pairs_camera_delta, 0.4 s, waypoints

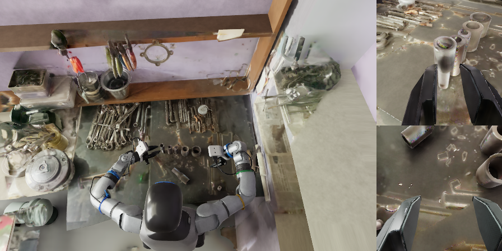R 109 169 1084, -64 44 63, -10 -86 49, 53. L -155 120 1126, 82 -26 50, 49 77 -41, 22. Camera 1119, 2 -49 -87

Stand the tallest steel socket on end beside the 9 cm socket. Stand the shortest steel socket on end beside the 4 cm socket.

R: position x=+8 y=+25 z=-6 rotation rx=-0.3 ry=-3.9 rz=-8.0 grip=-8 | L: position x=+4 y=+17 z=-18 rotation rx=-3.6 ry=-2.1 rz=+5.7 grip=-1
